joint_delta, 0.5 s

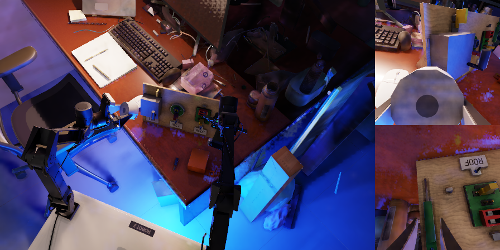R joints 17 121 121 -61 3 -164, 505 -165 150, 46 10 -88, -1 99 10, 30. L joints 10 97 40 40 46 0, 435 250 111, 77 -59 -24, -55 -81 22, 71. Camera -153 -269 1244, 47 19 -86, 37 -93 0

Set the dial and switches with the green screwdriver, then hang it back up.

R500555575462520439501 L500500500500500500459
